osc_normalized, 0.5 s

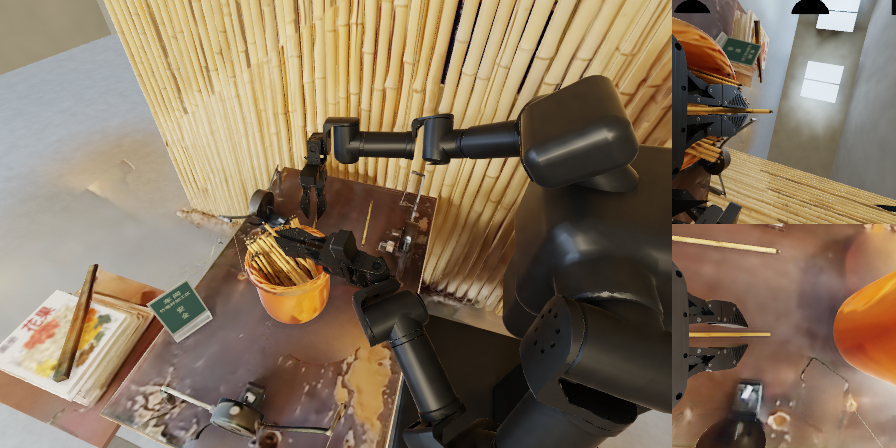R 580 -264 50, -3 19 -98, 99 15 0, 28. L 539 24 249, 99 -10 -9, -8 -97 21, 9. Camera 251 476 840, 22 -66 -72, -95 -32 0

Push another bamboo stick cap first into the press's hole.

[0.001, -0.009, 0.002, -0.009, 0.001, 0.003, 0.48, -0.006, -0.003, -0.079, 0.000, 0.012, 0.002, 1.00]
